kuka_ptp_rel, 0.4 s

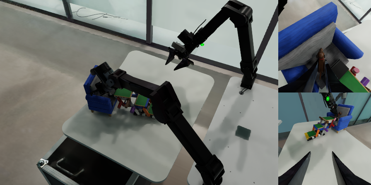R joints -9 112 53 0 -68 -58, 384 -187 127, 31 89 -34, 95 -32 0, 58. L joints -14 144 127 -34 9 10, 608 114 127, 55 -31 -77, -46 -89 2, 18. Camera 58 757 1024, 32 -58 -75, -88 -48 0

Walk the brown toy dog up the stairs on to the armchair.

R: GRIP(58.1)
L: PTP_REL {A1 0.13, A2 0.06, A3 -1.25, A4 1.36, A5 0.07, A6 0.10}
L: GRIP(0.0)
